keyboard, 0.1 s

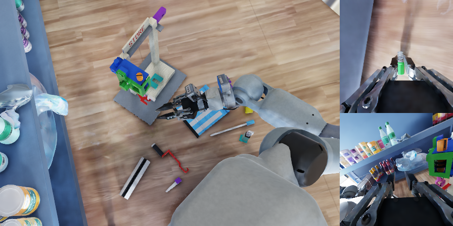R -34 1034 292, -96 17 -22, -16 33 93, 28. L -219 1412 -139, -40 89 22, 83 26 49, 16. Camera 1433, 0 96 27, 100 0 0

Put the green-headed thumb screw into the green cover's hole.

L> a1 r8 w1 x16
